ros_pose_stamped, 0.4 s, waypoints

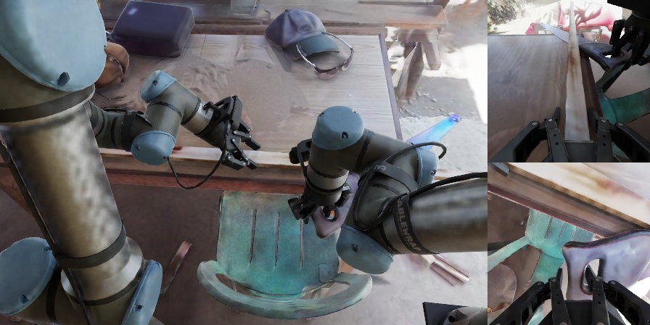R 249 -94 17, 0 0 -100, 40 -92 0, 48. L 396 64 30, 0 -67 -74, -100 0 0, 58. Camera -117 -12 750, 56 12 -82, 12 -99 -6
right_pose: {position: {x: 0.2493, y: -0.0937, z: 0.0167}, orientation: {x: -0.979, y: -0.202, z: 0.002, w: 0.000}}
right_gripper: {position: 0.0480}
left_pose: {position: {x: 0.3963, y: 0.0637, z: 0.0301}, orientation: {x: 0.660, y: -0.659, z: 0.254, w: 0.255}}
left_gripper: {position: 0.0579}

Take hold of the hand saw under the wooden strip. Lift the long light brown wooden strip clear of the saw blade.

right_pose: {position: {x: 0.2491, y: -0.0948, z: 0.0166}, orientation: {x: -0.980, y: -0.201, z: 0.002, w: -0.001}}
right_gripper: {position: 0.0061}
left_pose: {position: {x: 0.3963, y: 0.0635, z: 0.0301}, orientation: {x: 0.660, y: -0.659, z: 0.254, w: 0.256}}
left_gripper: {position: 0.0148}
